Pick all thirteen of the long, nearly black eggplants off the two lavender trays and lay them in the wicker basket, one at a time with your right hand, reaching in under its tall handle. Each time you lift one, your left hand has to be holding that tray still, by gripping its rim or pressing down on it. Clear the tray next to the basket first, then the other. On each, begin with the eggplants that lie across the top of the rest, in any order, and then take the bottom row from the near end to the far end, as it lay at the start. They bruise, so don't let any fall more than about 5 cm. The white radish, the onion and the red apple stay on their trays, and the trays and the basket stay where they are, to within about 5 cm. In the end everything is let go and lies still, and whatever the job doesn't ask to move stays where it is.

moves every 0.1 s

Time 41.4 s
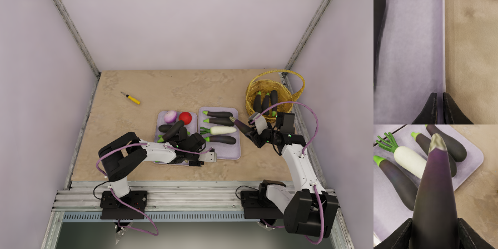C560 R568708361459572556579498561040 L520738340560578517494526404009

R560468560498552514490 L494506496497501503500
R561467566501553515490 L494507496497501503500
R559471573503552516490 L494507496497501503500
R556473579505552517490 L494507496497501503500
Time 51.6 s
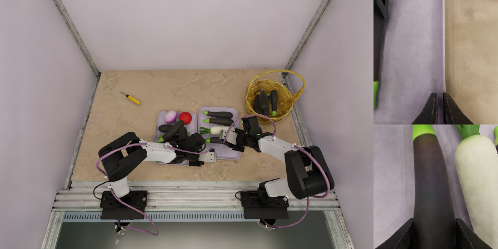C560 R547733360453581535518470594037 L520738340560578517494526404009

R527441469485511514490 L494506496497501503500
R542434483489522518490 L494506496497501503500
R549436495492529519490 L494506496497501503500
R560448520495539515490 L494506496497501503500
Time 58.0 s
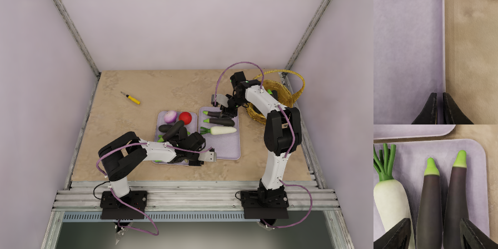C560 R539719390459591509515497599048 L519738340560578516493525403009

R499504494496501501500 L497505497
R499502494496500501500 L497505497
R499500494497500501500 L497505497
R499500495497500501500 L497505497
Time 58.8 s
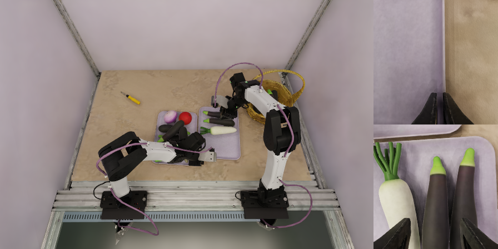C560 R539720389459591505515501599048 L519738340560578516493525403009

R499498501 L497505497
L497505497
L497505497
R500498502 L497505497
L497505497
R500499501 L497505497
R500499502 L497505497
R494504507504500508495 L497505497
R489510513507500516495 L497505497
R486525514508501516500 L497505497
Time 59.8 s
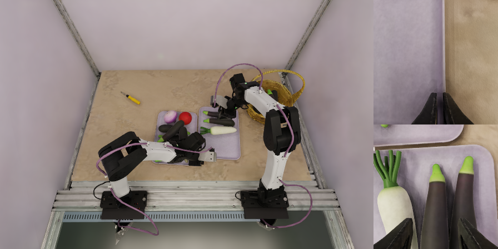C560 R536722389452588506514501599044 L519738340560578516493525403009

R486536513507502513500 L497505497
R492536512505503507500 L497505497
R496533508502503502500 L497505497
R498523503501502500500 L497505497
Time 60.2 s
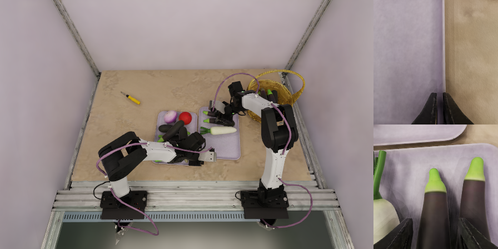C560 R534733390447585508516501599044 L519738340560578516493525403009

R500517500500501499500 L497505497
R500512498 L497505497
R500510498 L497505497
R501508498 L497505497
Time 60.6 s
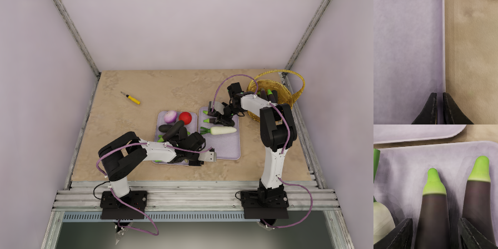C560 R533734390447584508516501599044 L519738340560578516493525403009

R502507498 L497505497
R502508498 L497505497
R502507499 L497505497
R503505500 L497505497
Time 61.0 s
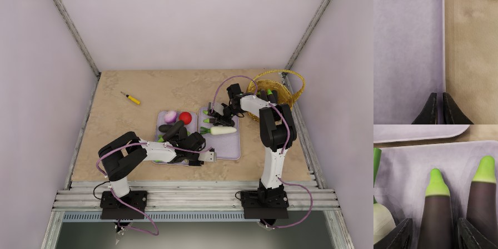C560 R533735389447584508516501599044 L519738340560578516493525403009

R504503501 L497505497
R504502501 L497505497
R504502501 L497505497
R503502501 L497505497
R503502501 L497505497
R502502500 L497505497
R502502500 L497505497
L497505497
R501501500 L497505497
L497505497
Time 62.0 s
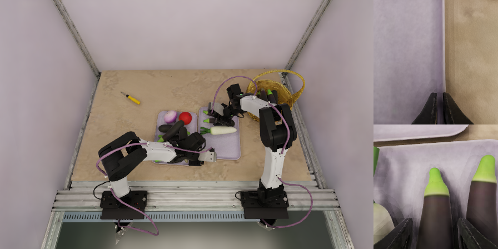C560 R533736390447584508516500599044 L519738340560578516493525403009

R500500500499500500460 L497505497
R500499500500500501460 L497505497
R500485499499500502470 L497505497
R501472497499500502471 L497505497
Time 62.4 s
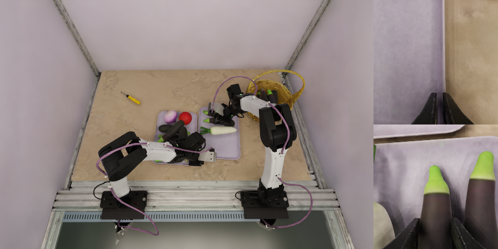C560 R533736390448585509516500599030 L519738340560578516493525403009

R503460496500501502471 L497505497
R504448497501502503471 L497505497
R503447503505502505490 L497505497
R500449511510501506490 L497505497
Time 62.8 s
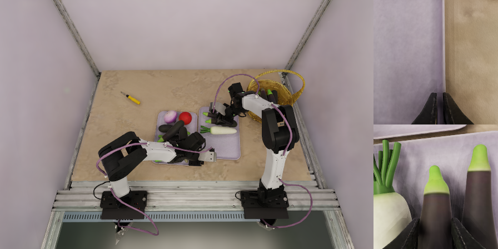C560 R535732387450586506518503598029 L519738340560578516493525403009

R497458513510500506490 L497505497
R495466510508500506490 L497505497
R495470509507499505490 L497505497
R495470509507499505490 L497505497
R495470509507499505490 L497505497
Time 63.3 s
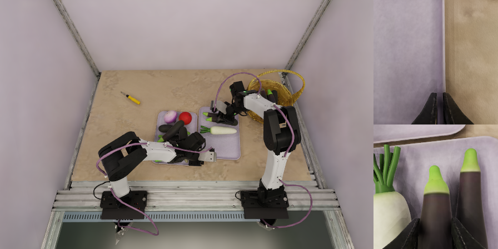C560 R536730388450586508519502598029 L519738340560578516493525403009

R495470509507499505490 L497505497
R495471509507499505490 L497505497
R495477507505499505490 L497505497
R496488502502499504490 L497505497
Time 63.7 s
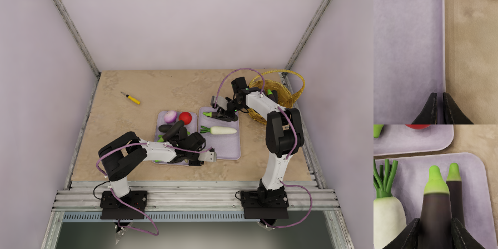C560 R535722391447583514519495598029 L519738340560578516493525403009

R497499498 L497505497
R499504496 L497505497
R500505497 L497505497
R500505498 L497505497
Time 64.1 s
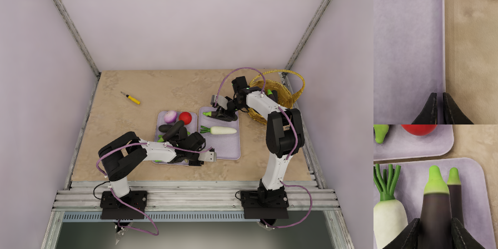C560 R534721390445582514518496598030 L519738340560578516493525403009

R501505499 L497505497
R501505499 L497505497
R501505499 L497505497
R501505499 L497505497
R500505499 L497505497
R500505499 L497505497
R513498501502506499490 L497505497
R526491503505513498490 L497505497
R549483500510519497490 L497505497
R566469500516523495490 L497505497
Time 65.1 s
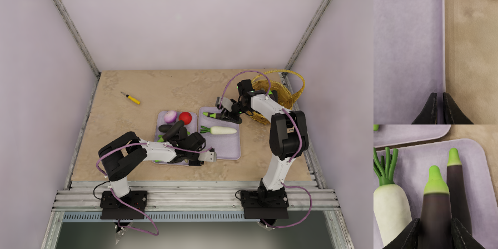C560 R540723389447583516525498597030 L519738340560578516493525403009

R576460500520524493490 L497505497
R579461500521524491490 L497505497
R580468499518524490490 L497505497
R581475497515525489490 L497505497
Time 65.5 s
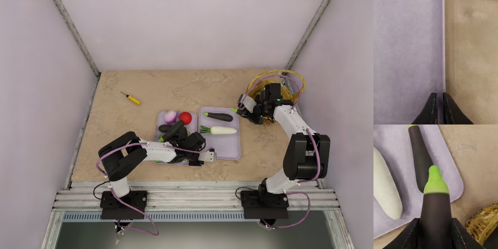C560 R564712386458581542547480586030 L519738340560578516493525403009

R583478500514527487490 L497505497
R585478503514529486490 L497505497
R590482512515534484490 L497505497
R595486522515539483490 L497505497
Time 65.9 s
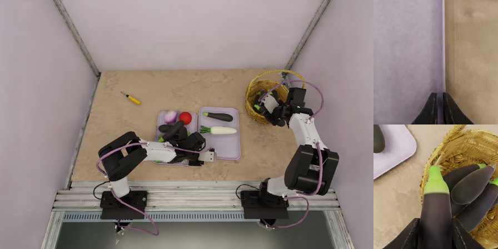C560 R589706385481578559566466567030 L519738340560578516493525403009

R582488535516541485490 L497505497
R568486545517542488490 L497505497
R546490558518542492490 L497505497
R532488566519543495490 L497505497
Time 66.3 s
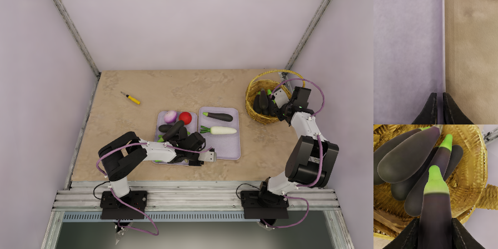C560 R610709395515574565582454534030 L519738340560578516493525403009

R512484569518535497490 L497505497
R502481565517529498490 L497505497
R499484556516524498490 L497505497
R498490550514521498490 L497505497
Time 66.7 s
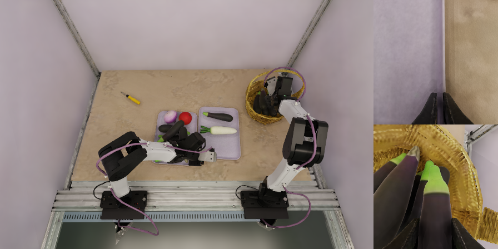C560 R608712412529570565587452513030 L519738340560578516493525403009

R497506534510514498490 L497505497
R497518520507508498490 L497505497
R499513509505504498490 L497505497
R500506505504502497490 L497505497
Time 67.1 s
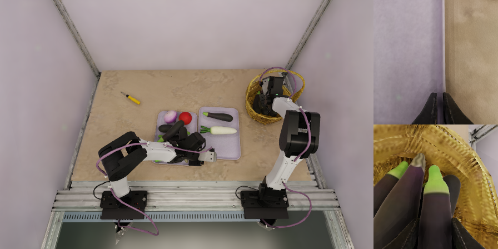C560 R606718417532570564588452508029 L519738340560578516493525403009

R500501504504502498490 L497505497
R500499504504502498490 L497505497
R500499504504502497490 L497505497
R500499504504502498490 L497505497
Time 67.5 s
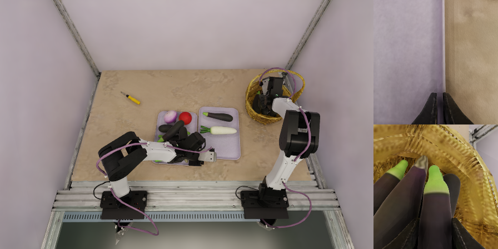C560 R606719417532569565588452508029 L519738340560578516493525403009

R500498504504502498490 L497505497
R500498504503502498490 L497505497
R500498503502502498490 L497505497
R500499502 L497505497
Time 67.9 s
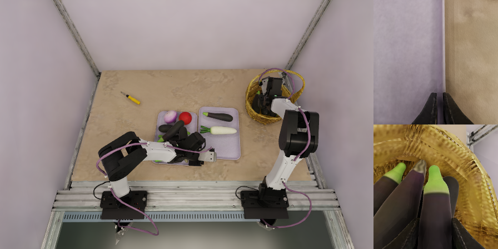C560 R606719418533567566587451506029 L519738340560578516493525403009

L497505497
R502499500 L497505497
L497505497
L497505497
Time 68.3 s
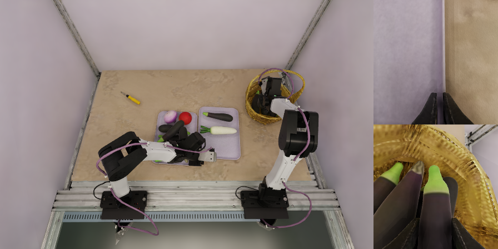C560 R606718418534567566587450505029 L519738340560578516493525403009

L497505497
R501500499500500500520 L497505497
R501500500500500500520 L497505497
R500500499500500500519 L497505497
R500500499 L497505497
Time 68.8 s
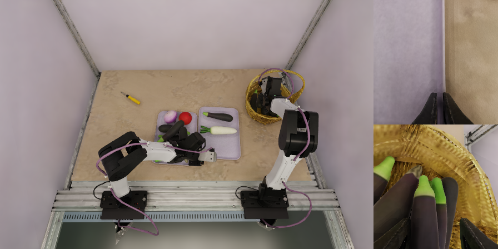C560 R606718418535566566586450505048 L519738340560578516493525403009

L497505497
L497505497
L497505497
R494495489498500500500 L497505497
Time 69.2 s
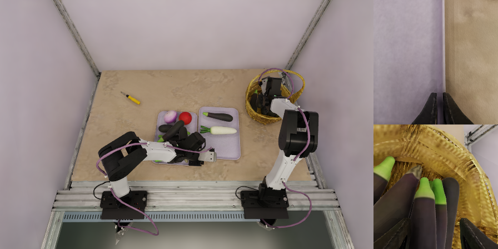C560 R606719418535567566586450505048 L519738340560578516493525403009

R488489479495500501500 L497505497
R485474474499496501500 L497505497
R482456474504492501500 L497505497
R478452475511480503500 L497505497
